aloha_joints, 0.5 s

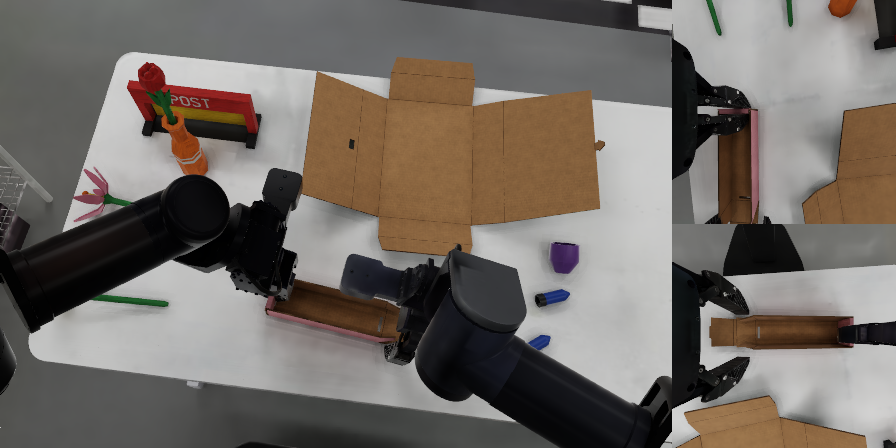R joints -30 -22 68 -98 23 68 56, 346 -46 20, 3 17 -98, 99 -12 1, 79. L joints -49 36 -76 -80 121 47 59, 371 156 25, 0 1 -100, -12 -99 -1, 8. Camera 141 28 926, 37 4 -93, 12 -99 0
[-0.850, 0.633, -1.318, -1.397, 2.118, 0.817, 1.037, 0.09, -0.528, -0.384, 1.180, -1.712, 0.408, 1.189, 0.973, 0.80]

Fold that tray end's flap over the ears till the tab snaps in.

[-0.850, 0.633, -1.318, -1.397, 2.118, 0.817, 1.037, 0.00, -0.528, -0.384, 1.182, -1.719, 0.407, 1.194, 0.976, 0.59]
